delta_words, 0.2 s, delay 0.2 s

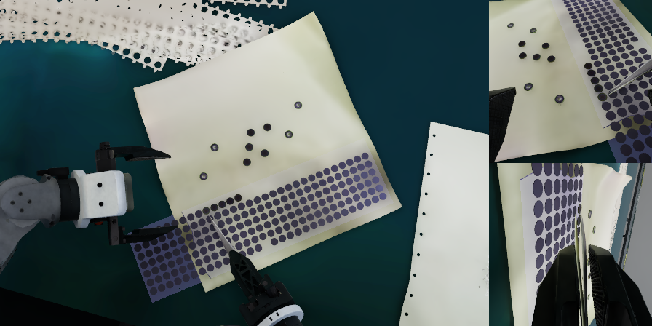R 0 824 33, -49 39 78, -20 -92 33, 7. L -86 771 111, 88 45 14, 10 11 -99, 81. Camera 858, 1 98 19, 100 -1 0

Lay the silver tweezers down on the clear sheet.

R left 4 away 6 tipaway 0 close 1 L right 0 tipaway 0 open 1
